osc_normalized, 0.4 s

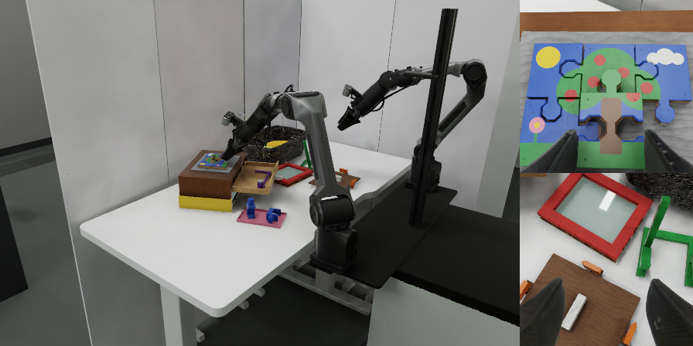R 267 -203 212, 59 32 -74, 48 -88 0, 51. L 490 147 146, 56 32 -77, 49 -87 -1, 38. Camera -441 1112 636, 59 -71 -38, -77 -64 1

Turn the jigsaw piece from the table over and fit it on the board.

[0.000, 0.000, 0.000, 0.000, 0.000, 0.000, -0.02, -0.004, 0.017, -0.014, -0.009, -0.008, 0.000, 0.37]
